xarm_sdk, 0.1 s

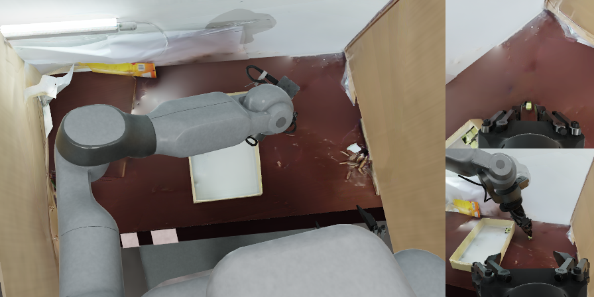R 125 -219 222, 85 13 -51, 14 -99 -2, 89. L 404 -199 26, 22 -27 -94, -77 -64 0, 24. Camera 123 16 1340, 16 -4 -99, -23 -97 0
right.set_servo_cartesian([125.0, -218.8, 222.2, -177.4, -59.5, 5.5])
right.set_gripper_position(850)
left.set_servo_cartesian([404.3, -198.6, 26.5, 180.0, -20.3, -50.3])
left.set_gripper_position(225)

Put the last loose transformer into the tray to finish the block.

right.set_servo_cartesian([125.1, -218.9, 222.3, -177.4, -59.5, 5.5])
left.set_servo_cartesian([404.9, -200.8, 19.4, 179.7, -20.2, -50.1])
left.set_gripper_position(230)
